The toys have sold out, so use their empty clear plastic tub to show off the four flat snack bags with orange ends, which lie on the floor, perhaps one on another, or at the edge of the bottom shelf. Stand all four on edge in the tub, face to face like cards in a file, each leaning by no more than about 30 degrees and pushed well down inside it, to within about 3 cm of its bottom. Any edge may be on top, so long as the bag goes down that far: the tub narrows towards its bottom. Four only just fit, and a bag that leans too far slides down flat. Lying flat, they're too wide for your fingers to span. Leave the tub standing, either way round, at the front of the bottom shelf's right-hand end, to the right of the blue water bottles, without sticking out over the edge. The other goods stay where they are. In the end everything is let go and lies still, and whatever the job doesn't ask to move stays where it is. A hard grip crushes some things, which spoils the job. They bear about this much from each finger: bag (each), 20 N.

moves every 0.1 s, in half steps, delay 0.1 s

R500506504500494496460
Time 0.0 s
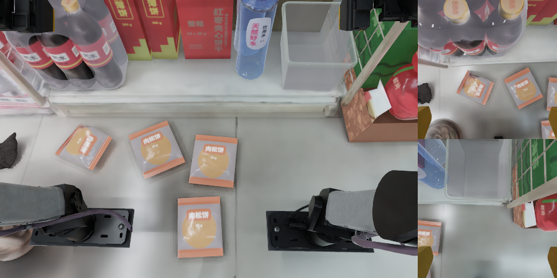C564 R565588343503589546600498498094 L418588347503589545600499496094

R500512506500486492460
R497528516501466480469
R495540522502448470487
R489552523502432462494
R487556521501422456500
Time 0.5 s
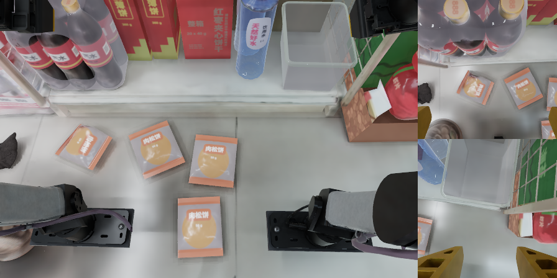C564 R565594347502588547598490515042 L418588347503589545600499496094

R487558517501418452500
R487558513501416450500
R487560509503416448500
R485560509503416448500
R484562505501416446500
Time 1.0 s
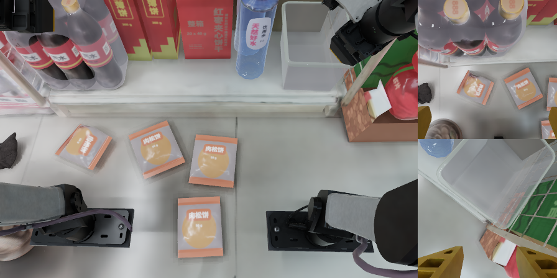C564 R562608351502587550573465558042 L418588347503589545600499496094

R484564503501416446500
R484564499501420448500
R484560495501422448500
R488542495501438458500
R492528496502454468500
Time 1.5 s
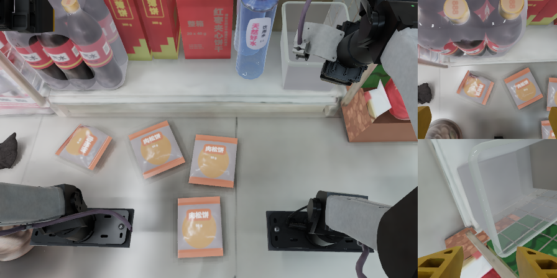C564 R559622352502586552524449583042 L418588347503589545600499496094

R496508500503472480500
R498500498503484488500
R498496500502492492500
R498496500502496496500
R498496500
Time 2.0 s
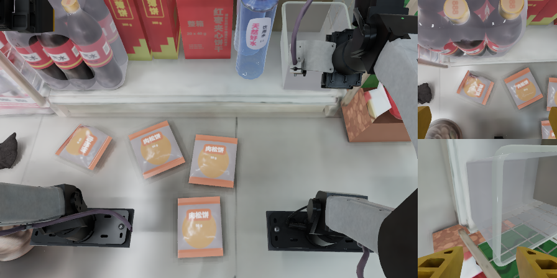C564 R558625352502585552506448585042 L418588347503589545600499496094

hold
hold
hold
hold
hold
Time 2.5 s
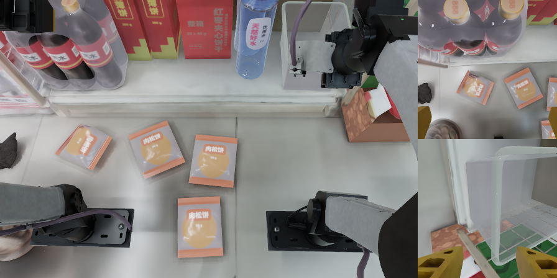C564 R558624352503585553504447585042 L418588347503589545600499496094

hold
R502506506
R501514510
R503536520
R504558528496502500500
R504570530492502500500
R502568526492502502500
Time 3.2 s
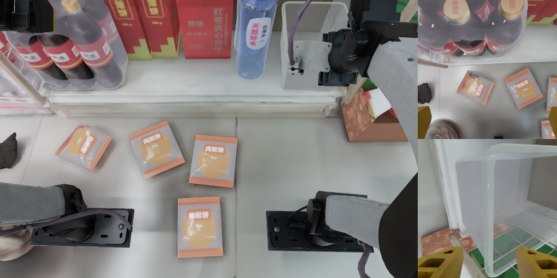C564 R559629356503583556504444583042 L418588347503589545600499496094

R503560524494502502500
R503556520494502502500
R502546508488502501500
R500536498484502501500
R501522488480502503500
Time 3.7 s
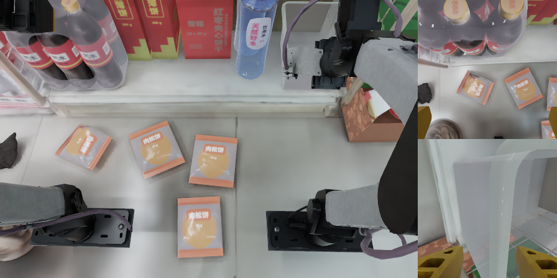C564 R559639361504585553504447585042 L418588347503589545600499496094

R501510482478502503500
R501496484478502503500
R503494484478502503500
R503494484478502503500
R503494484476502503500
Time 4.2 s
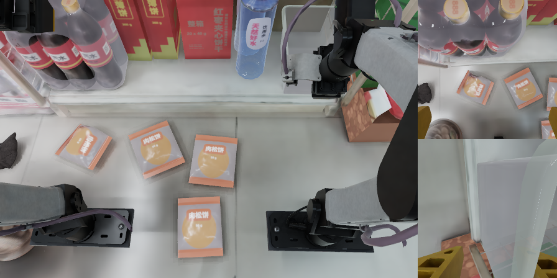C564 R559642354502593537505463593042 L418588347503589545600499496094

R503494482476502503500
R503494482476502503500
R505494480476502503500
R505494480474504502500
R505494488482502501500
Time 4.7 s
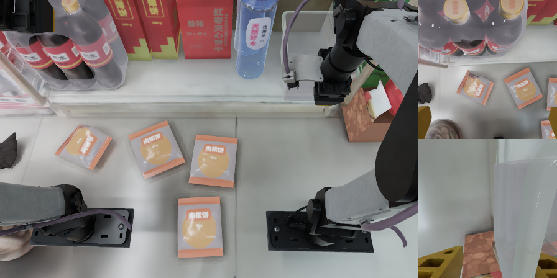C564 R558641348501598519505481598042 L418588347503589545600499496094

R506494496488502501500
R506494502494502500500
R506494506
R506494508
R506494508
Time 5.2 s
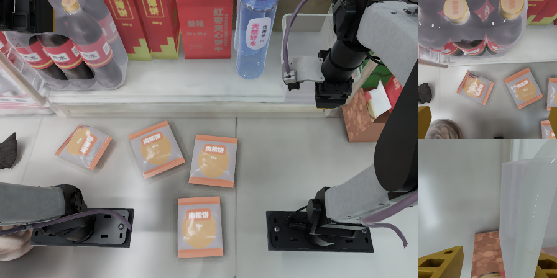C564 R558641346501599512505488599042 L418588347503589545600499496094

R506496508
R504496506
R502498502
hold
hold
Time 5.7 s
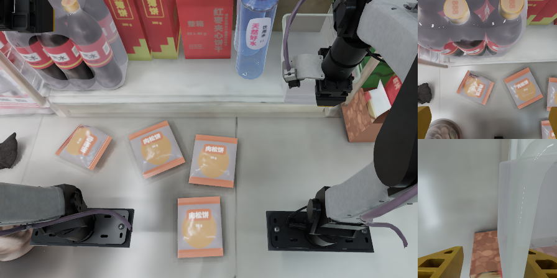C564 R558641347501599512505488599042 L418588347503589545600499496094

R500500500500502500460
R500500500500502500460
R500500500498502500482
hold
hold
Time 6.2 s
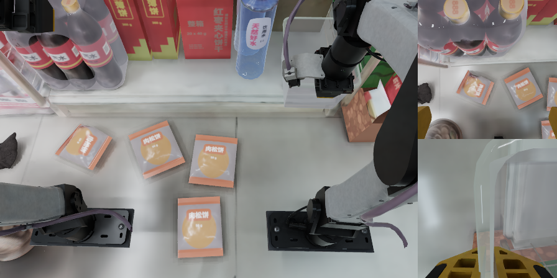C564 R558640347501599512505488599004 L418588347503589545600499496094

hold
hold
hold
hold
hold
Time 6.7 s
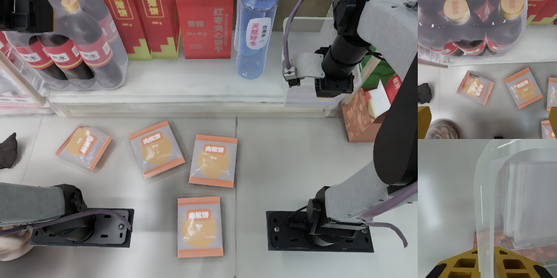C564 R558640347501599511506489599004 L418588347503589545600499496094

R502496498
R502492498
R500478494
R501464490
R500466466
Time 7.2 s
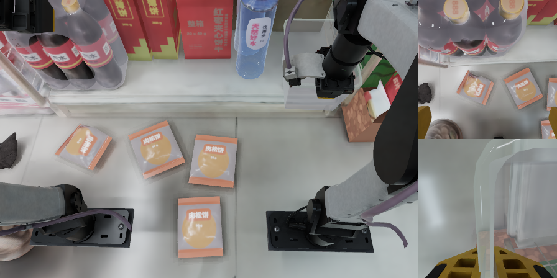C564 R558639345501600508506492599004 L418588347503589545600499496094

R500470442508498500496
R499476418510498501496
R498488400508498500496
R498496398506496500496
R498498398504496500496
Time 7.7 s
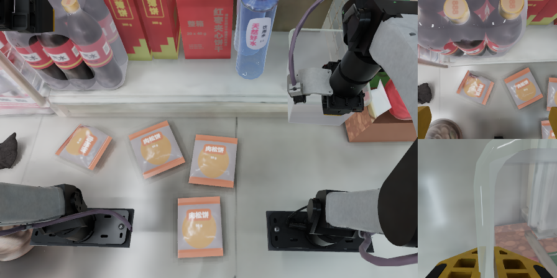C564 R558635331501600509508491599004 L418588347503589545600499496094

R498500402504494500496
R496504404504494500496
R485520421504492500496
R474536436504492500496
R460556460504492500496
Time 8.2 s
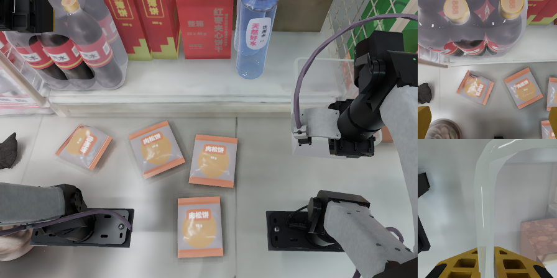C564 R557636310502600510508490599004 L418588347503589545600499496094

R451570475
R460580492
R474590492502506502496
R488594493500506502496
R494598492
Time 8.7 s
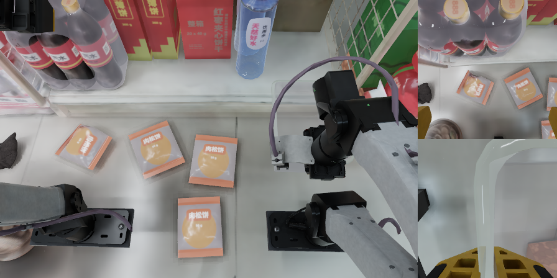C564 R550651307501599512504488599004 L418588347503589545600499496094

R497588490
R499576486
R499558488
R498546492
R498532494
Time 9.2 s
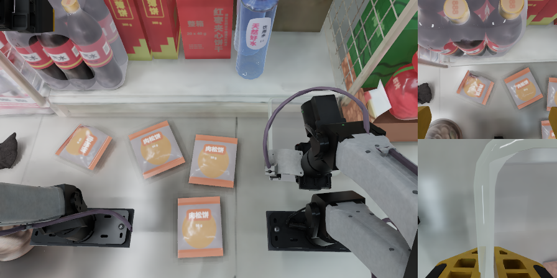C564 R549667306501599511506489599004 L418588347503589545600499496094

R498522494
R498514496
R498508498
R498506498
R498506498
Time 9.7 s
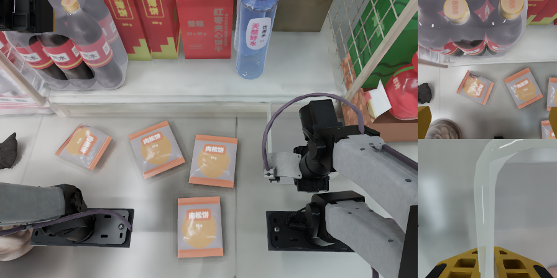C564 R549670306501599510506490599004 L418588347503589545600499496094

R498506498
R498504498
hold
hold
hold
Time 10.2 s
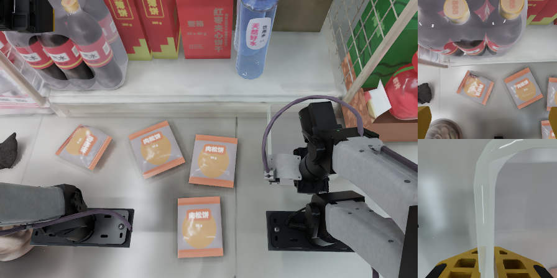C564 R549671305501599510506490599004 L418588347503589545600499496094

hold
hold
R500500500500498500534 L512512495496504500460
R500500500500498500534 L523526489490508497460
R500498500500498500521 L552562473476522497460
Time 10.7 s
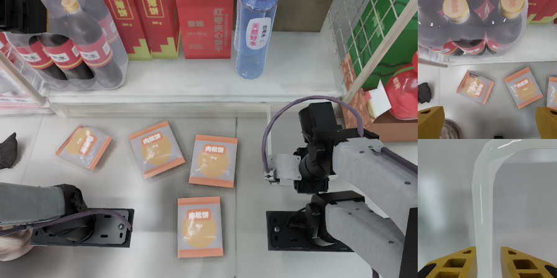C564 R549671305501599511505489599027 L418590347503590544600498495063

R500496498 L581588459464534496460
R500476496 L600608444458546497465
R500456494 L604610440458550497484
R494430506504498500500 L602614436460556502500
R489412521512496501500 L600614438462558504500
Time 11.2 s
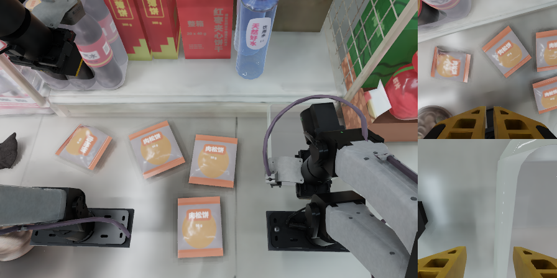C564 R550667303501600509504491600037 L435610337513598514595492471004

R464396532522482501500 L600618438464564506500
R439386540530472502500 L598622438465566508500
R414382529532466508500 L596622436471568508500
R403382510529466512500 L592622433476568507500
R405396482521472513500 L588622429482568505500
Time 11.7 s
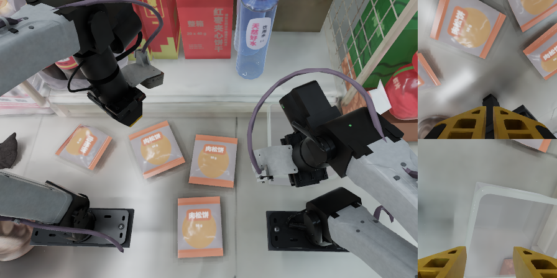C564 R537646306494597523478477595037 L456637324506599486574486434004

R408406464513478513500 L587624427484568503500
R423426445502490506500 L583622421488568499500
R432440434496498500500 L581622419492568498500
R446466427495510488500 L577618415494564492500
R454480425499518480500 L575614414495562486500
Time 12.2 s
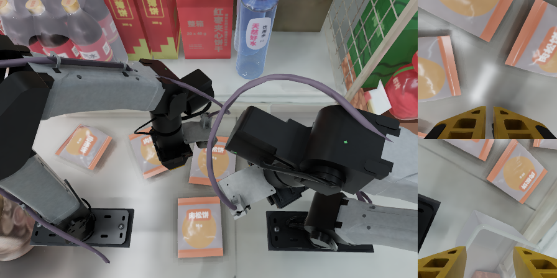C564 R519632293486597522451474583037 L476664311497598482535484408004

R464500430512532473500 L553586425495548488500
R468510436524540469500 L532560440493536492500
R469524444542546474500 L514528465494520496500
R467534450553548481500 L507514478494512498500
R463548456568548494500 L503506486496506498500
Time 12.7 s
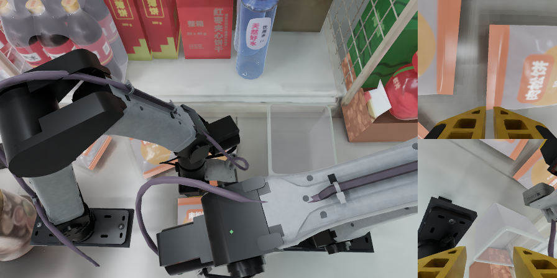C564 R513636276516593532448480583037 L485678301498598482509483402004

R457558457578544507500 L503504486496506498500
R448578461583536525500 L501504486494504500500
R440592462582528539500 L501504488494504500500
R428610462573520559500 L501504490
R420622463564512570500 L502502492
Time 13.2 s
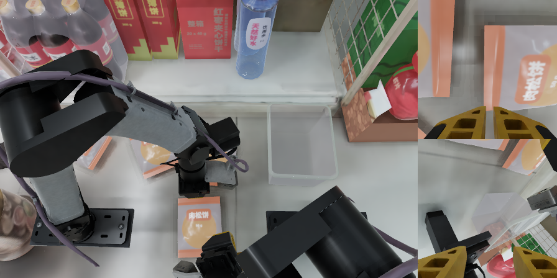C564 R506655265527567569459443571037 L486679300499598481507481402004

R416622465547504577500 L502500496
R414622467535498578500
R429586478524496566500
R445556485517496551500
R462522494510498533500
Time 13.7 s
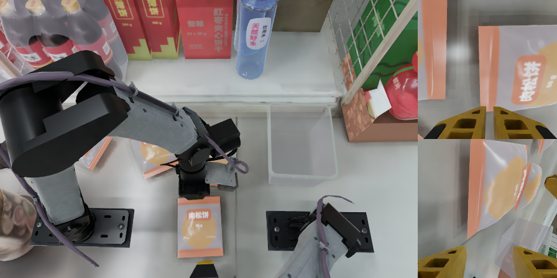C564 R494681258504553585486416553037 L486679299499598480506480402004

R472508496507500522500
R482502501505500514500
R488502501503500510500
R492504504504500508500
R492504504504500506500
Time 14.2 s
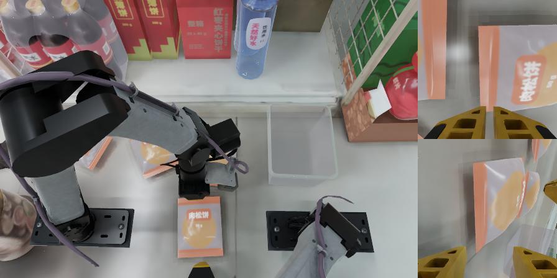C564 R491682257499552586494414551037 L486679299499598480506480402004

R492504502504500506500
R494502502
hold
hold
hold
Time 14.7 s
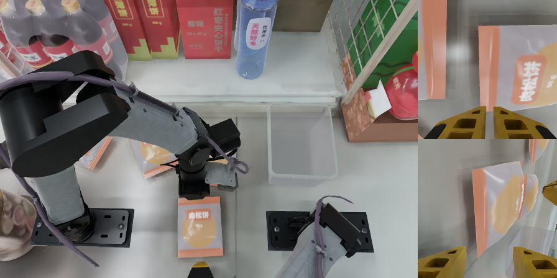C564 R490683257497550587497413550037 L486679299498598480506480402004

hold
R500502504500500498511 L504506500502500498500
R498504508502500500511 L504514498
R495508514504500500506 L506532492504502496500
R495510518 L503546484504504498500
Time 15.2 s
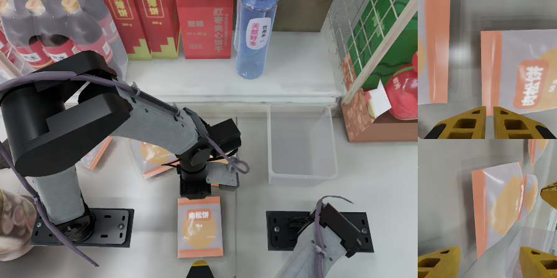C564 R490683257497549587497413549048 L487680300501598481505481402004

R495508516 L491548479
R495504512 L479546483502500508500
R500502508 L481538489502498506500
R502502506 L482534493502498506500
R502502508 L480530493502498506500
